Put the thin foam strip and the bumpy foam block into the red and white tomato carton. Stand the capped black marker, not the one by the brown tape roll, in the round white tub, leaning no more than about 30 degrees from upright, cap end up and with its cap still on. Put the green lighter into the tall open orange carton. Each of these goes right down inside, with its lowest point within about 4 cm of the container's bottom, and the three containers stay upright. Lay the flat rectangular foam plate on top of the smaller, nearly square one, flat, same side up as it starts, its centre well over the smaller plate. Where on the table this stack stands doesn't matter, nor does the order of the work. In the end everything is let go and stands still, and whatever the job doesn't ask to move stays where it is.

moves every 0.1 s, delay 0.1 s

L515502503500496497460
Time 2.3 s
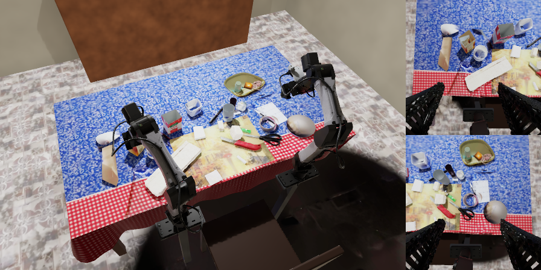C553 R602729484481588544592501538094 L438729416481588544592501538094

L529503506499493495460
L531503505499491495460
L532504501499489495480
L533506497498487495490
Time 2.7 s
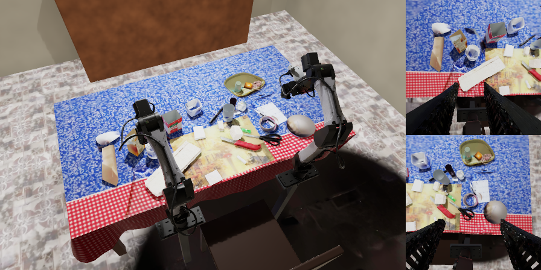C553 R602729484481588544592501538094 L447730421485588544593498537041

L538508496498487495500
L530506494498489496500
L527507493498489497500
L528508494498489497500
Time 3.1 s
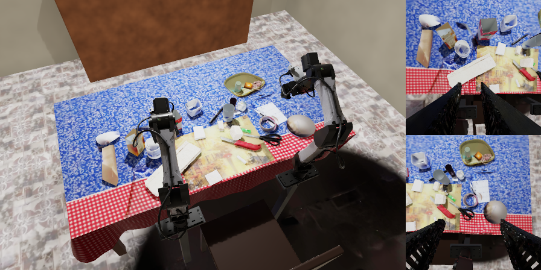C553 R602729484481588544592501538094 L460732423487590543591494541036

L535510495498491498500
L526508494499492498500
L523508495499491499500
L525508498500492500500
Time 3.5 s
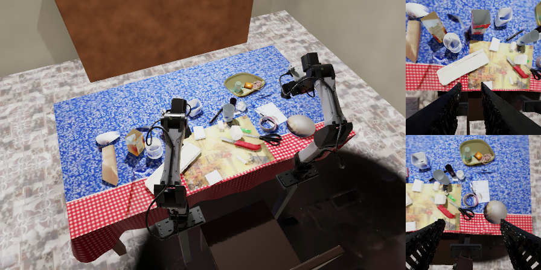C553 R602729484481588544592501538094 L473736424490591541590491542036

L532510500500493500500
L525509501500494500500
L522511505501492501500
L526512508502492501500
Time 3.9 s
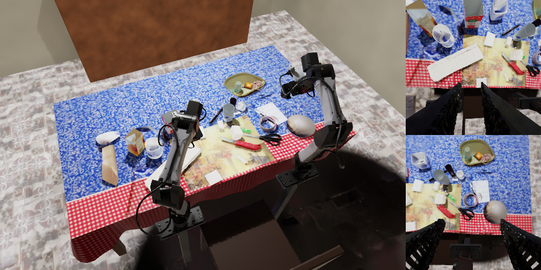C553 R602729484481588544592501538094 L484738423491591540590490542036

L532514509502493501500
L526511509502493501500
L524511510503492501500
L526512510503492502500
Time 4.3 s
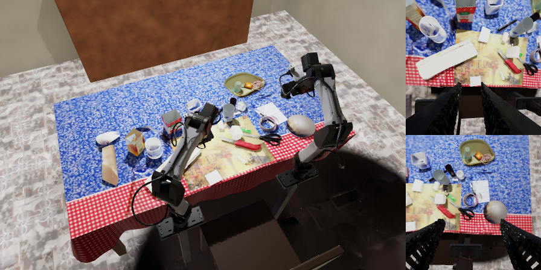C553 R602729484481588544592501538094 L495742424491592539590490543036

L532515510503492502500
L525513509503493502500
L524513510504491502500
L525513510505491502500
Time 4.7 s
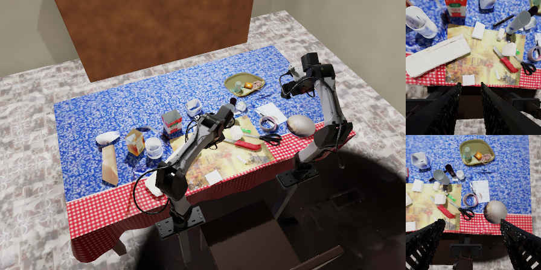C553 R602729484481588544592501538094 L507747426491591539589490544036

L531516510505491502500
L526513510504492502500
L525512511505491502500
L526511512506490502500
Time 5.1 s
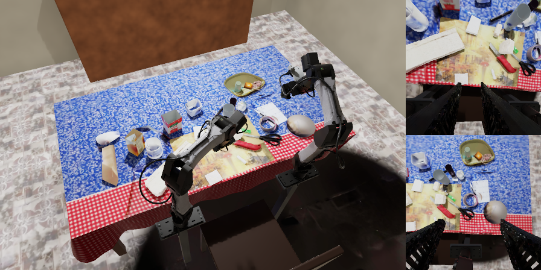C553 R602729484481588544592501538094 L517753427488591539588491547036

L533511513507490502500
L528507511507492501500
L526508512508491501500
L526509512508490502500
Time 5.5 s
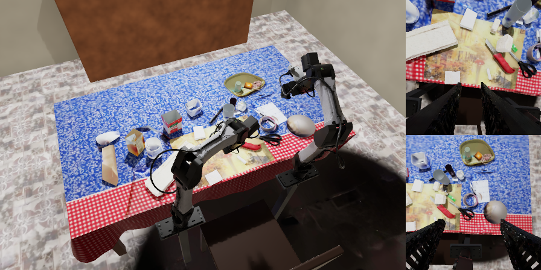C553 R602729484481588544592501538094 L528760428485590540586492551036

L531512513508489502500
L526511511507491503500
L523513510507490503500
L523514511508489504500
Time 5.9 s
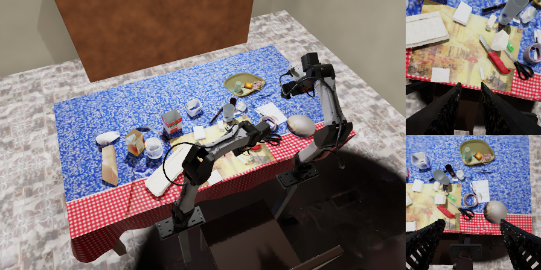C553 R602729484481588544592501538094 L538766430482589542583491555036

L528518511508489505500
L521516508507491505500
L516519506506490506500
L513520507507489507500
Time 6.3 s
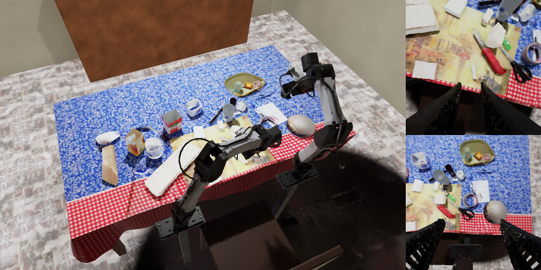C553 R602729484481588544592501538094 L549773432478587544579489560036

L516523508507489509500
L509521503505491510500
L499520500504492510500
L490515500503493510500
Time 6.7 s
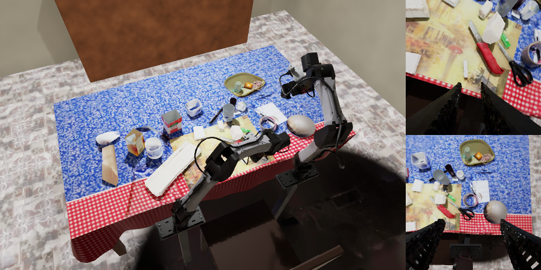C553 R602729484481588544592501538094 L558782434474585546574487566036

L488514502503494510500
L489513502502496510500
L489512501502497509500
L490509501502498508500
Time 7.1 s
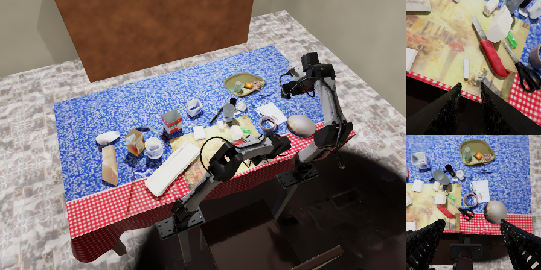C553 R602729484481588544592501538094 L557788435469584546571489569036

L490508502503498507500
L490510502502499507500
L489513502502499507500
L489515501502499507500
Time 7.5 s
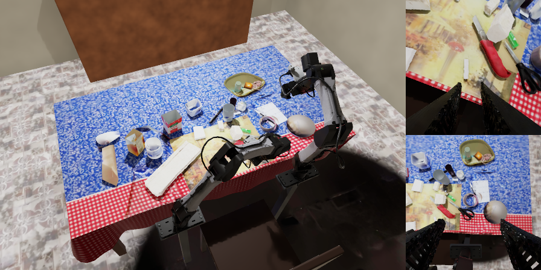C553 R602729484481588544592501538094 L558789435469583546571488570036

L489514501502499507500
L490511502502499507500
L490507502502499507500
L489506502501499507500
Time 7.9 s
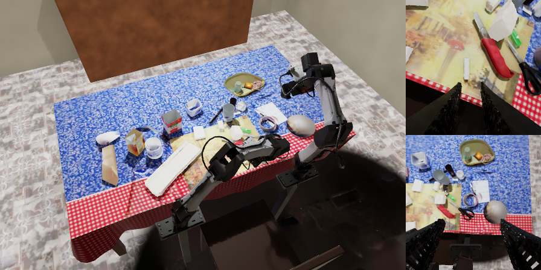C553 R602729484481588544592501538094 L557791435469583546571488570036

L489506501501499508500
L489506501501499508500
L489506501501499508500
L489504501501499507500
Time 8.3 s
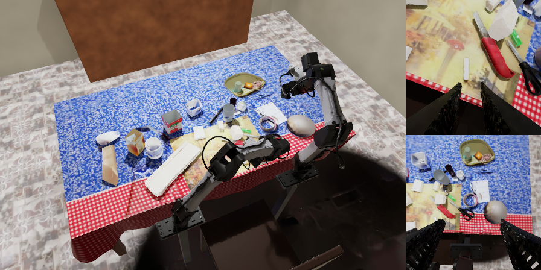C553 R602729484481588544592501538094 L557792435469583546571488570036

L489503501502499507500
L490502500501499506500
L490502500501499506500
L490503500500499506500
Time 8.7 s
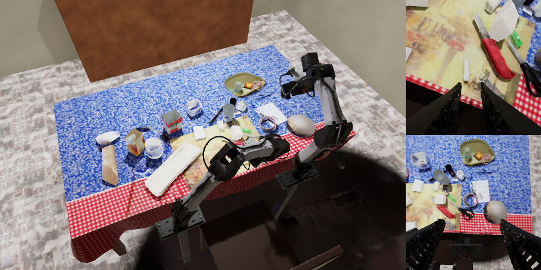C553 R602729484481588544592501538094 L557792435468582547571488570036

L490503499500499506500
L491503499500499506500
L491502499500499506500
L491502499500500506500
L491501499500500506500
L491501499501500506500
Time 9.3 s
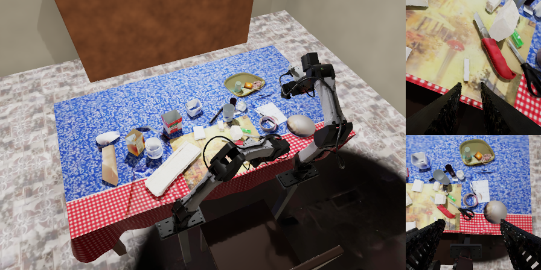C553 R602729484481588544592501538094 L557793435468582547571488570036

L491501500501499506500
L490501500500499506500
L491501499500499505500
L491501499500500505500
L491501499500500505500
L491501499500500505500
L491501499500500505500
L491501499500500505500
L492501499500500505500
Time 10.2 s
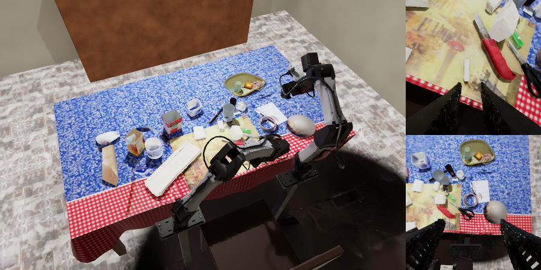C553 R602729484481588544592501538094 L557793435467582547571489570036

L493500499500500504500
L494500498500500504500
L494501498499500504500
L495501497499500503500
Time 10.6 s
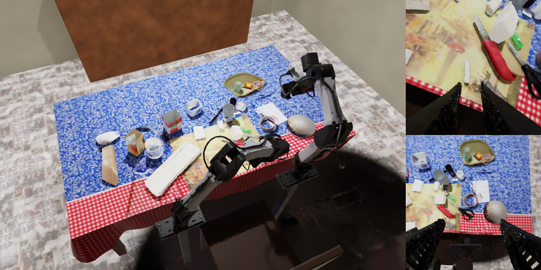C553 R602729484481588544592501538094 L556793436466581548571489569036

L494501498499499503500
L495501497499499503500
L493512499499499504500
L491524501499498505500
L490532502499498505500
L494534503499499503500
L498528504
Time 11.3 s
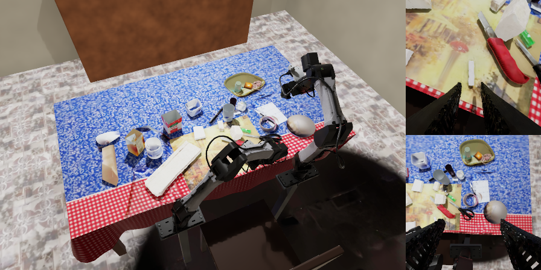C553 R602729484481588544592501538094 L554799435462580546572494570036

L500521506
L500519506
L499519505
L499515505
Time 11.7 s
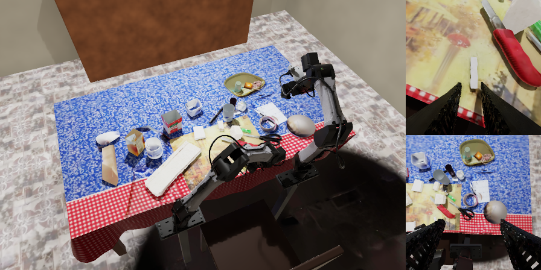C553 R602729484481588544592501538094 L553805435462580546571494570036

L500510505
L500508504501499499495
L499509503500499500495
L499509503500499500492
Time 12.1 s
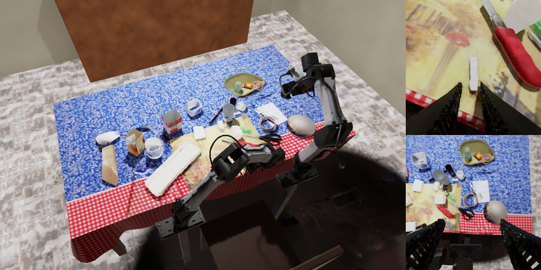C553 R602729484481588544592501538094 L553806435462579547571493570032

L500509503499499499492
L500508502499499499492
L500508502499499499492
L499508502499499499492
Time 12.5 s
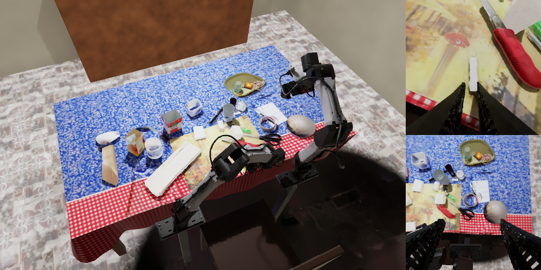C553 R602729484481588544592501538094 L553806435462579548571493570021

L499508501499499500492
L499508501499499500493
L499508501499499500494
L499508501498499499495
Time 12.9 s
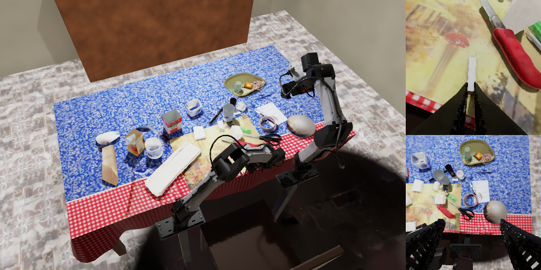C553 R602729484481588544592501538094 L553806436462579548571492569012

L499508501498499499495
L499508501498499500495
L500497501498499500506
L502487501
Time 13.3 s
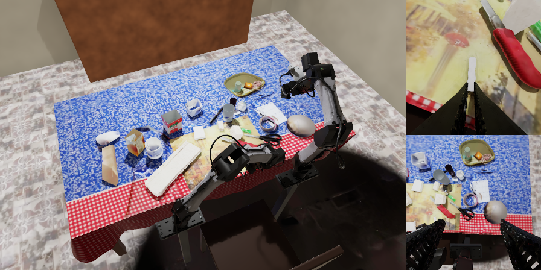C553 R602729484481588544592501538094 L553806436462579548571492569012

L502472500498499498500
L502460499498498497500
L489449501498495491500
L480435505498491483500
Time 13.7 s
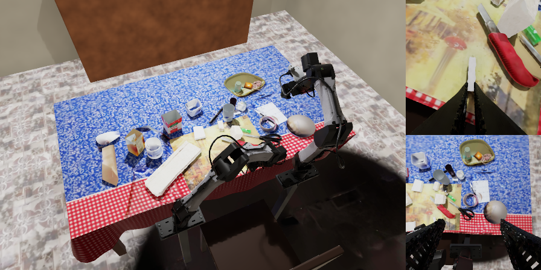C553 R602729484481588544592501538094 L554802436462579548571492570012

L465428513498486478500
L455429519498483478500
L449442520496481480500
L447454517495482482500
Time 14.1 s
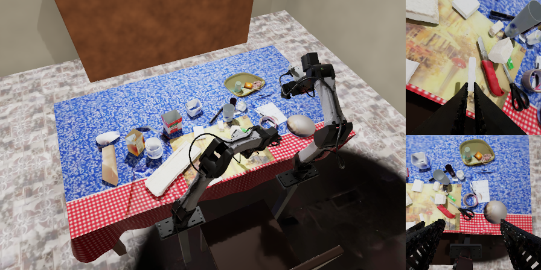C553 R602729484481588544592501538094 L544781444471584546558477578012

L454464512494484484500
L462466509496486485500
L469467508497488486500
L482470504499492487500
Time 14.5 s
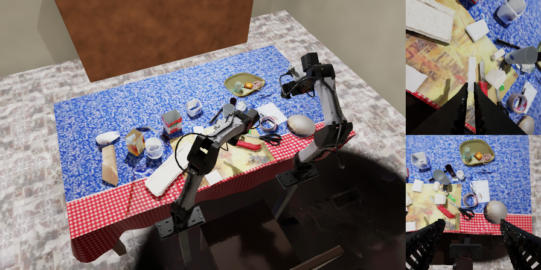C553 R602729484481588544592501538094 L527773451472588538539474588012

L481467508500491486500
L478465510501490486500
L472462514502488485500
L478467510502491487500
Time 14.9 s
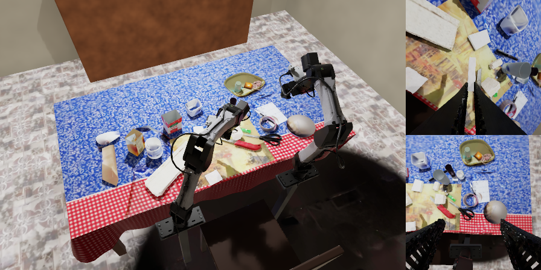C553 R602729484481588544592501538094 L519769456475591534528473592012

L478468509502491487500
L478468510503491486500
L474465514504489485500
L477470511504491487500
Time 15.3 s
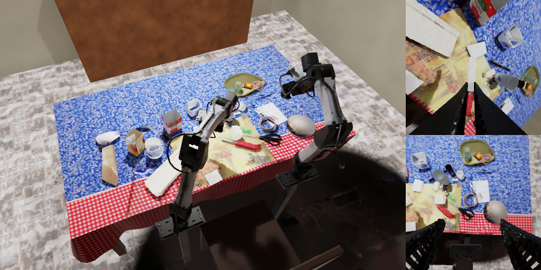C553 R602729484481588544592501538094 L509764462478592533515470594012

L478472512504491487500
L479476513503491487500
L475474518504490485500
L479481515503492487500
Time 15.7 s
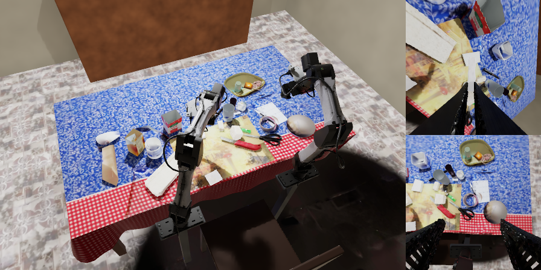C553 R602729484481588544592501538094 L499758467481592535501465594012

L479491515501492488500
L481496517501493487500
L477493523503492486500
L481492518503493487500
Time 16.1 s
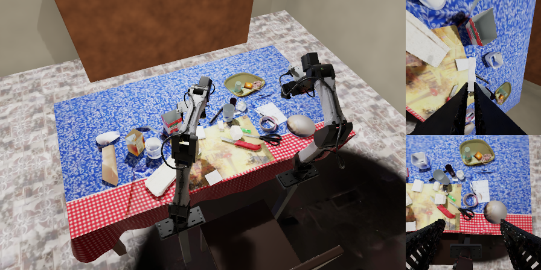C553 R602729484481588544592501538094 L489755473485592535489463592012

L480492519504493487500
L482495521504494486500
L478496526505494485500
L482497521504495487500
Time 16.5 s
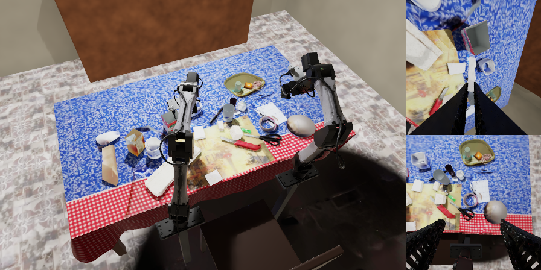C553 R602729484481588544592501538094 L479754480488592537477461589012

L482501521505496487500
L484502523506497486500
L483503528508496485500
L486500526508497487500
